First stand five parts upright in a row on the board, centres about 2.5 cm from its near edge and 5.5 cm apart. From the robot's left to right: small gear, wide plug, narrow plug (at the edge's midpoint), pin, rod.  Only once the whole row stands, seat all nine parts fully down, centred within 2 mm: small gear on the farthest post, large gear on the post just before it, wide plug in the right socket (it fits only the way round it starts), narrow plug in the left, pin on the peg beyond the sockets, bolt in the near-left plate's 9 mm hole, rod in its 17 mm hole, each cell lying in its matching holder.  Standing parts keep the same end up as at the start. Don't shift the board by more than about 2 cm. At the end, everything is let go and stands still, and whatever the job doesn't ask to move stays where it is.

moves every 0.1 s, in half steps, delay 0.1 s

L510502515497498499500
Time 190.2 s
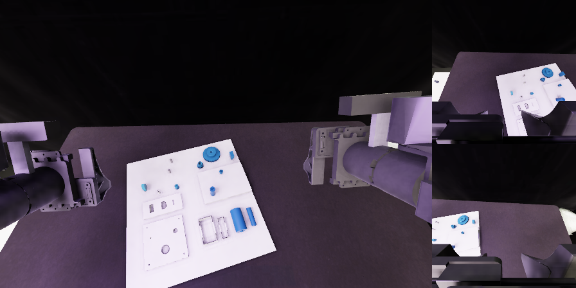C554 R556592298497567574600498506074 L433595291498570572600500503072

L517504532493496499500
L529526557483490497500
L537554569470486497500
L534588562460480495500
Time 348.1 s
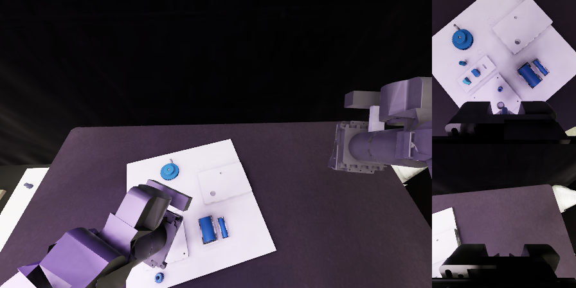C554 R572605305508582557599499489021 L468630265515593535591501458013

L486528504505504497490
L494520501503504496490
L496514500501504497490
L497510504499502498490
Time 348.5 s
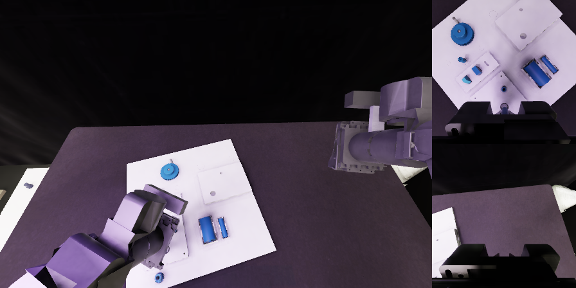C554 R572605305508582557599499489021 L466634265515593535591502458013

L497512504498502501490
L496512502
L496510502500502500490
L497506504
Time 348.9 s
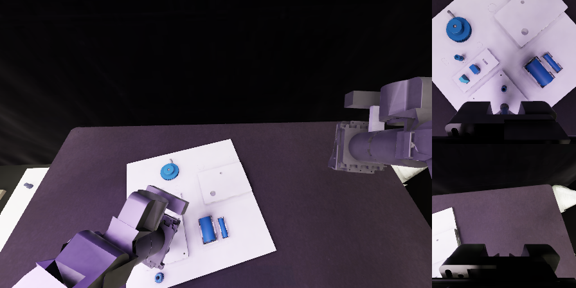C554 R572605305508582557599499489021 L466636264514594532591501458013

L498504505
L498502505
L498500505
L497500504
L498500505
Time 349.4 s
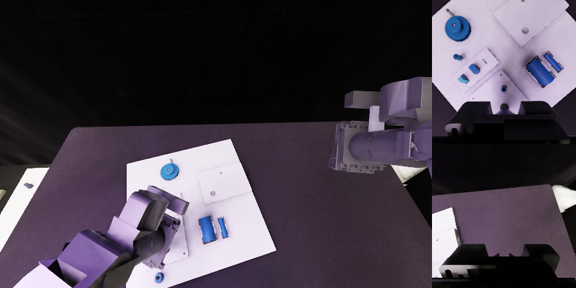C554 R572605305508582557599499489021 L466637264514594532591501458013

hold
hold
hold
hold
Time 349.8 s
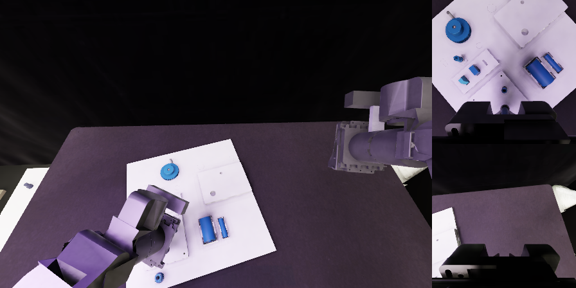C554 R572605305508582557599499489021 L466637265514593533590501457013

hold
L501502502
L504502505
L505502506502500499490
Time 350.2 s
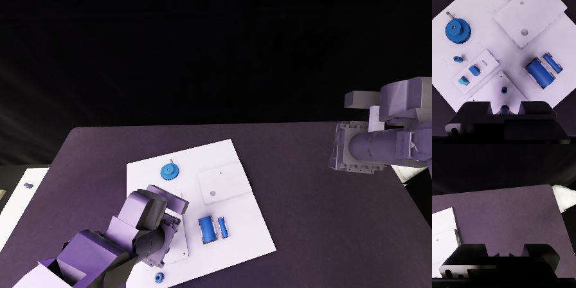C554 R572605305508582557599499489021 L466637265515593533590501457013

L505502506
L506502508502500499490
L507500510
L506502508
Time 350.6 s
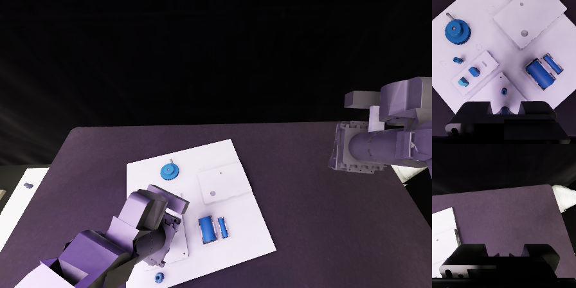C554 R572605305508582557599499489021 L466638266515593534590501457013

L506502508
L504502503499500503490
L499504498497500504490
L498504496495500503490
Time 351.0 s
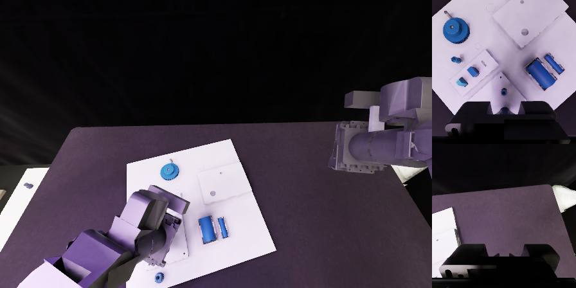C554 R572605305508582557599499489021 L466639266515593533590501457013

L497504493495500503490
L497502495495500503490
L497502495495498503490
L497502495495498503490
L497502495495498504490
L497502495
L497502495
L498502496
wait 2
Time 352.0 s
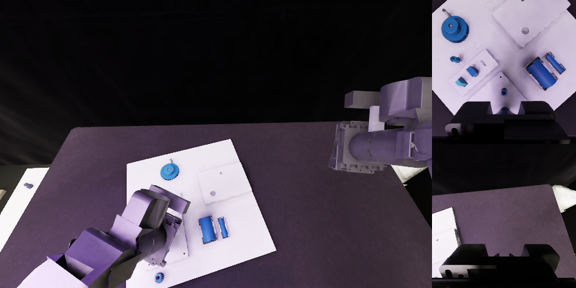C554 R572605305508582557599499489021 L466639266514594532590501456013

hold
hold
hold
hold
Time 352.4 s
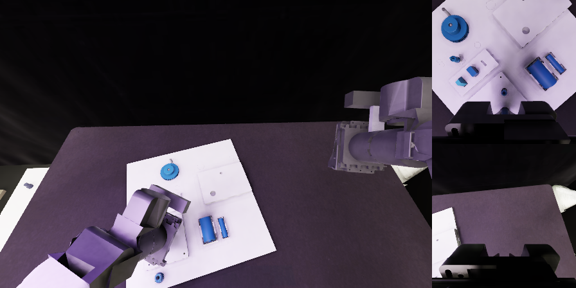C554 R572605305508582557599499489021 L466639266514594531590501457013

L498500501502500499490
L498500501502500499519
L498500501502502499519
L499500498502502499517
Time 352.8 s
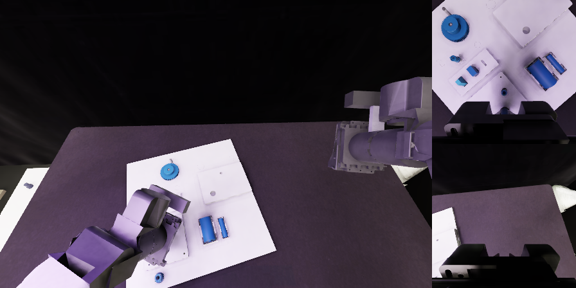C554 R572605305508582557599499489021 L466639265513594531590501457023

L504496505
L505496506
L506494508
L505494506
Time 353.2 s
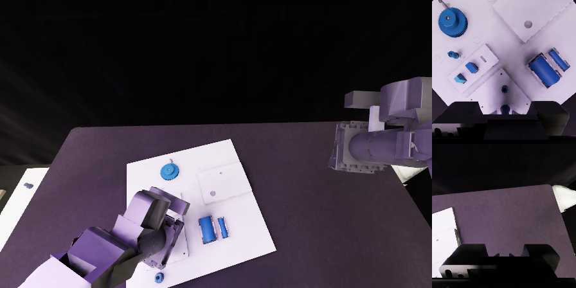C554 R572605305508582557599499489021 L465640264513595530590501457031

L504494505
L504486503505502497500
L503478501507500497500
L503472501509500496500
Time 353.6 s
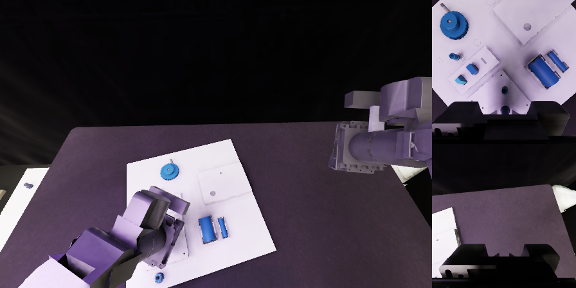C554 R572605305508582557599499489021 L465639265513594531590502457031

L499472498506500495500
L498466496
L499460494
L503442501
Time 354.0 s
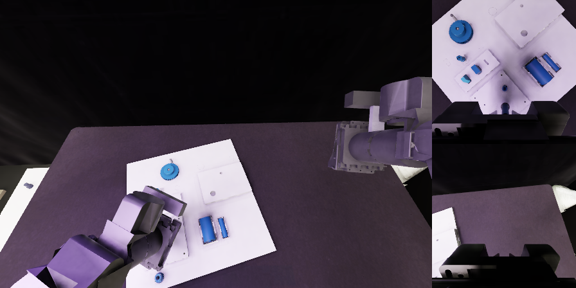C554 R572605305508582557599499489021 L465635264514593533590502457031

L510420513507500497500
L510424498513502494507
L507440477513504494507
L500470445508508494505
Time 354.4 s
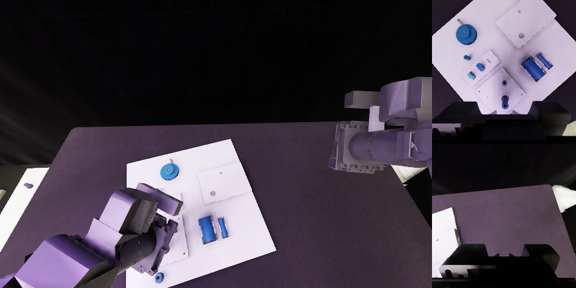C554 R572605305508582557599499489021 L464627262515593534590502456036

L496494427506510495500
L493530428503510496500
L497550446501510497500
L500552471501506497500
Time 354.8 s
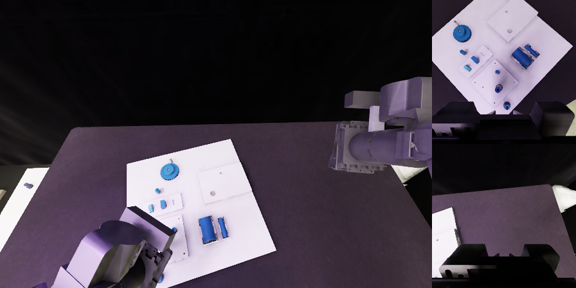C554 R572605305508582557599499489021 L464626252520590538587502450038

L501546484
L503526492
L504510494
L505502497
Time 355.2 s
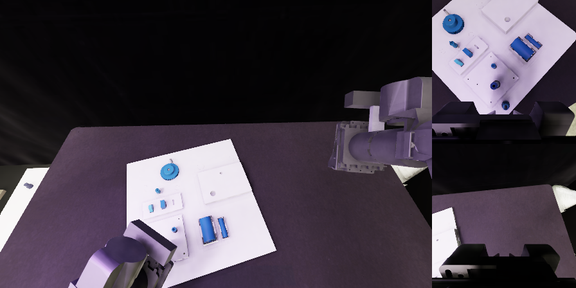C554 R572605305508582557599499489021 L463633249521590538586502449038

L506500499
L504500498
L504500498
hold
L504510500
L504518505
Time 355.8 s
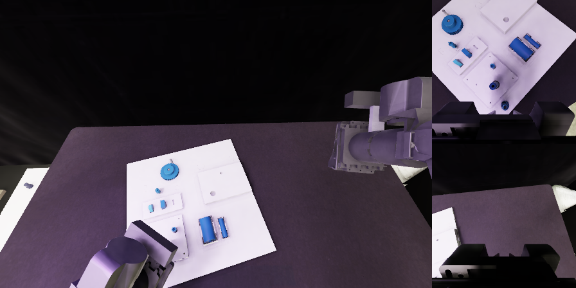C554 R572605305508582557599499489021 L464633249522590539586501448038

L502528504
L499532503
L497534499495498503500
L497530499495498503500
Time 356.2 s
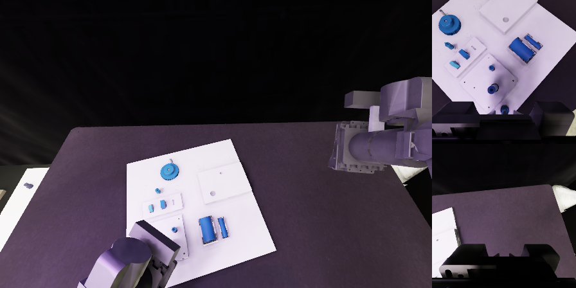C554 R572605305508582557599499489021 L465637250523589540586501448038

L496522497
L496512497
L497506499
L498504501
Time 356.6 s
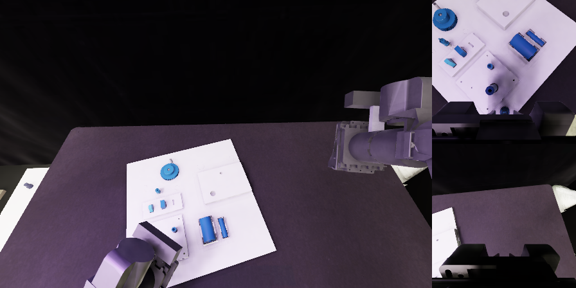C554 R572605305508582557599499489021 L464640250522589539586501448038

L498504501
L498504501
hold
hold
hold
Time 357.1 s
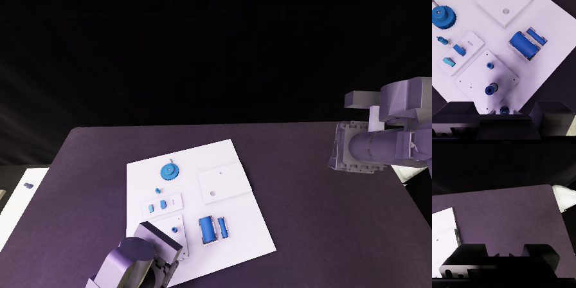C554 R572605305508582557599499489021 L464640250521590538586501448038

hold
hold
L501498502500500500474
L500500500500500500474
L501498502502500499481
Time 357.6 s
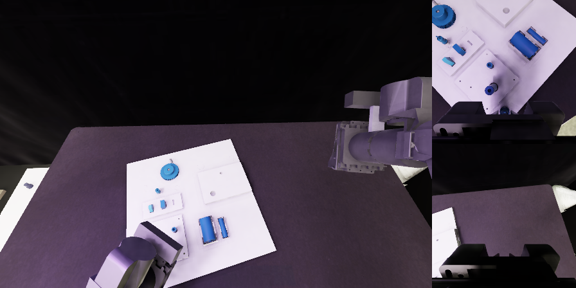C554 R572605305508582557599499489021 L464640250521590538586501449019

L500498500502500499493
L500498500500500500494
L500498500500500500494
hold
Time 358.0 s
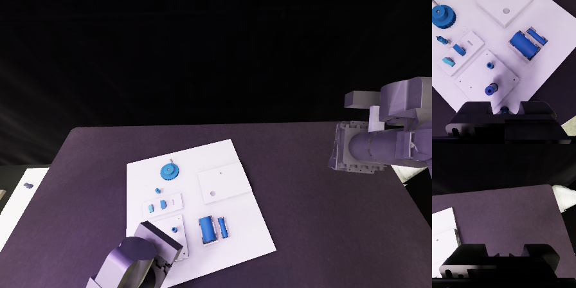C554 R572605305508582557599499489021 L464640250521590538586501449012

L505480506510500493490
L508460512519500489490
L505446511517500490490
L498444505509498496490
L498428519500496500490
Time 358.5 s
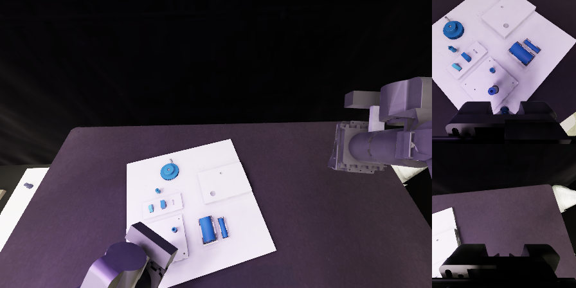C554 R572605305508582557599499489021 L465635251525587544586501449012

L500406542502494499490
L503402576505490497490
L499414591504490498490
L495436606498490501490
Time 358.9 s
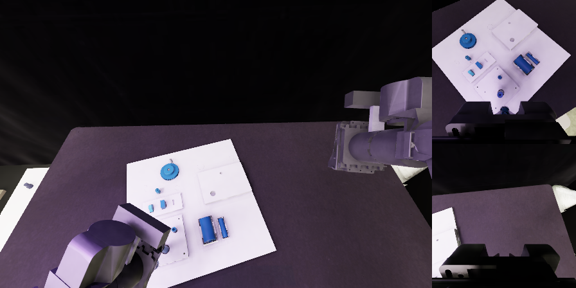C554 R572605305508582557599499489021 L464622258522587545589501454012

L493448616498490501490
L495462624498490501490
L494470627496488502490
L492480628496488502490
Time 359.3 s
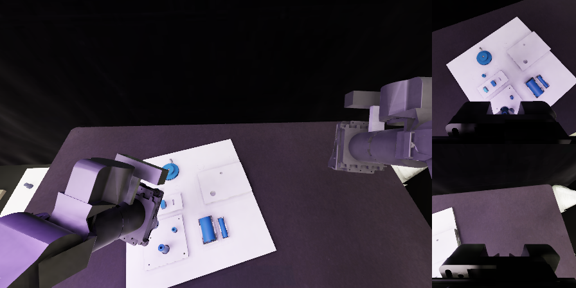C554 R572605305508582557599499489021 L463615278518587545593500463012

L491488630497486504490
L490494629497486504490
L490500629497484504490
L488508623498484501490
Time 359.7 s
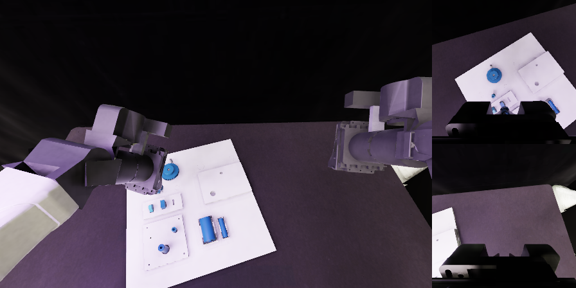C554 R572605305508582557599499489021 L463614300514589544596500470012

L487514617498484501490
L487518599499486503490
L487522586499488503490
L489524565497492504490
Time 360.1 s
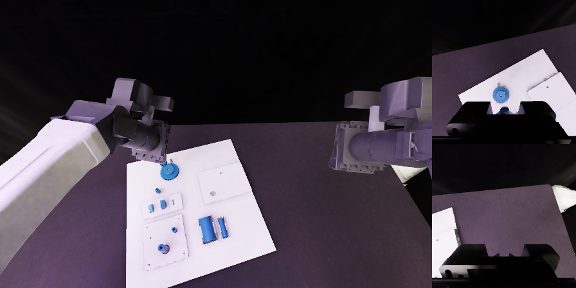C554 R572605305508582557599499489021 L462617319511589545597499477012

L488526554497492504490
L488528545499494503490
L488530541499494503490
L489530534500494504490
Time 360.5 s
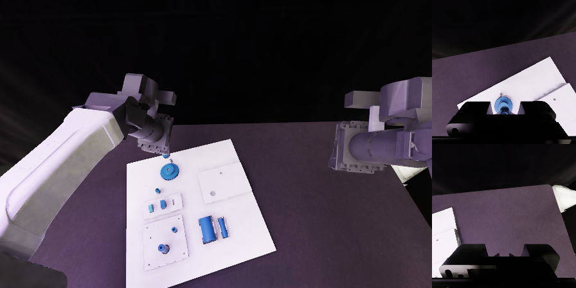C554 R572605305508582557599499489021 L461621327510589544598499480012

L490530531
L490532527
L492530526
L492532520
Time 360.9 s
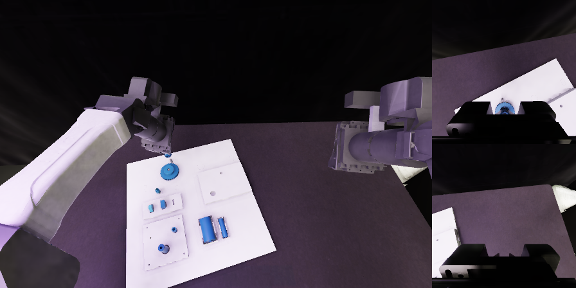C554 R572605305508582557599499489021 L461625330509589544598500481012

L490534516
L489538510
L488546503
L488552499493498503490
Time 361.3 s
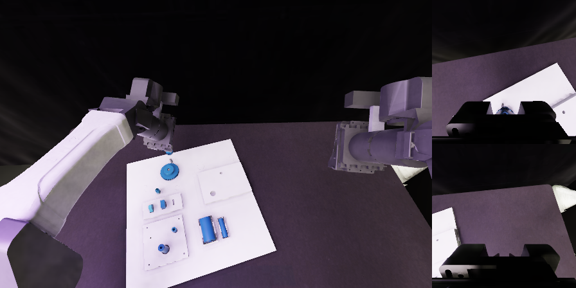C554 R572605305508582557599499489021 L462626333510588547598500481012

L487554495493498503490
L487548495493498503490
L488538493491498504490
L490530494493498503490
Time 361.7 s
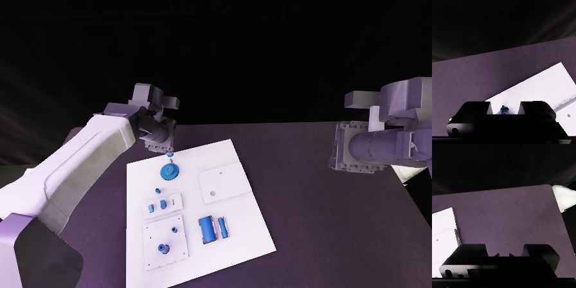C554 R572605305508582557599499489021 L461630333509588547598500481012

L491528495493500503490
L491528495493500503490
L491528495493500503490
L491524495495498503490
L492514497
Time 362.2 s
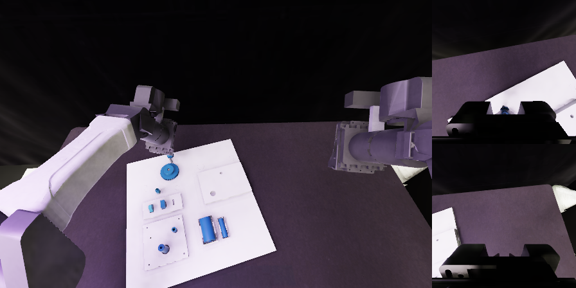C554 R572605305508582557599499489021 L461632333509589545598500481012

L495506498
hold
hold
hold
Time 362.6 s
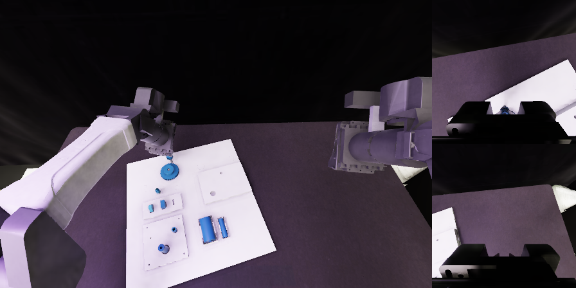C554 R572605305508582557599499489021 L460633333508589544598500482012

hold
L500506500
L502508499
L502512499497500499490
L501512502
L501512502497500499490
L501510502
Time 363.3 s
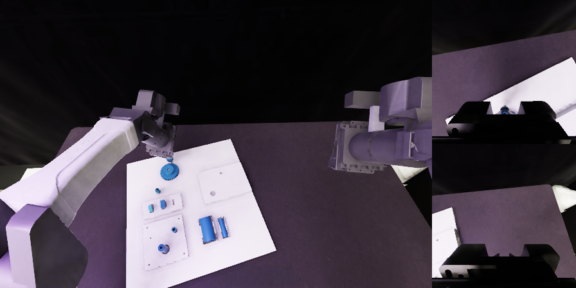C554 R572605305508582557599499489021 L460636332507590543598500482012

L501510502497500499490
L501516502
L501518502
L502522499496500500490
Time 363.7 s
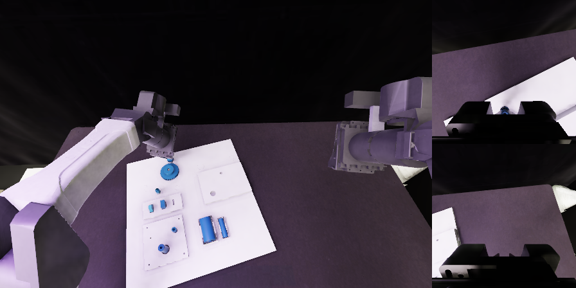C554 R572605305508582557599499489021 L460637332508590542598500482012

L500516500
L501510502
L501504502
L500502500
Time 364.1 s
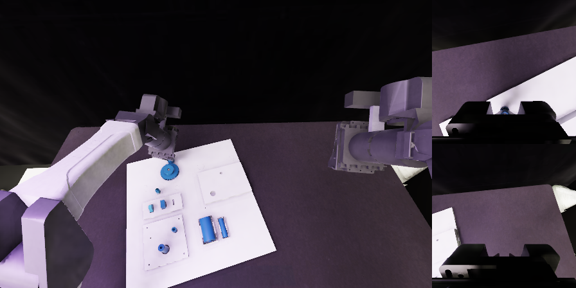C554 R572605305508582557599499489021 L460640332507591541598500482012

hold
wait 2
L500498500500500500514
L500498500500500500514
L500498500500500500513
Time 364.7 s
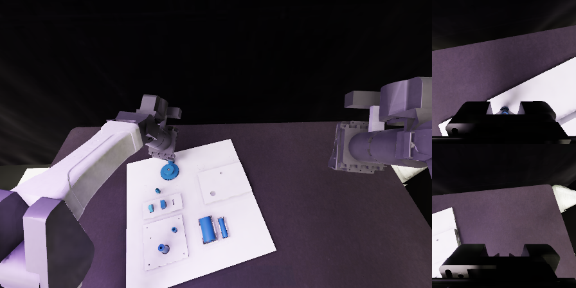C554 R572605305508582557599499489021 L460640332507591541598500482020

hold
hold
hold
hold
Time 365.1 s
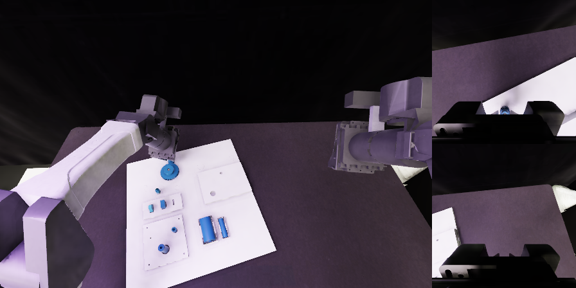C554 R572605305508582557599499489021 L460640332507591541598500482025

hold
L501490502
L501482502502500499500
L502472504506500499500
L502464510508500498500
L502444508508500498500
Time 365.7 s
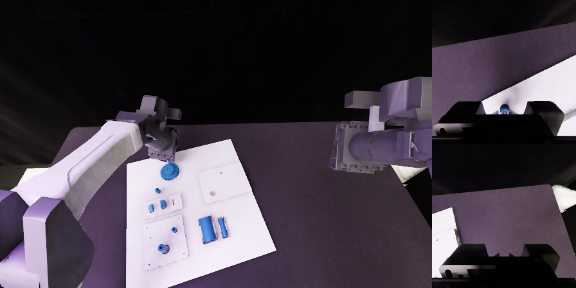C554 R572605305508582557599499489021 L460641331507592539598500482025

L502426508508500498500
L510394506514500498500
L514374502516500497500
L521368475514500498500
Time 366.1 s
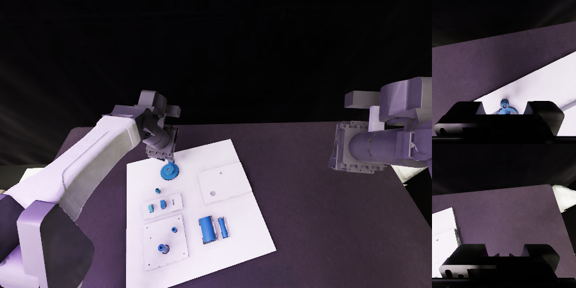C554 R572605305508582557599499489021 L459636329506593535598500482025

L529356459520500495500
L540360435522500496540
L549378406518502496540
L551414383510500498535
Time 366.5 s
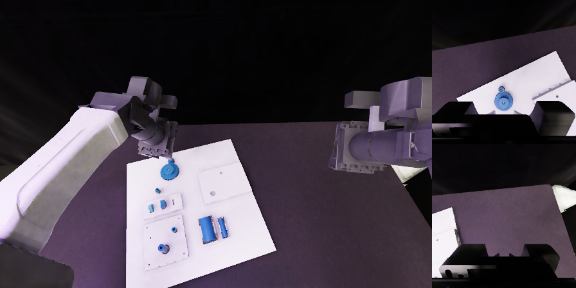C554 R572605305508582557599499489021 L462620321507592539598500482050

L547440376505500497513
L543458371504498498500
L540462370504496498500
L542462369505496497500
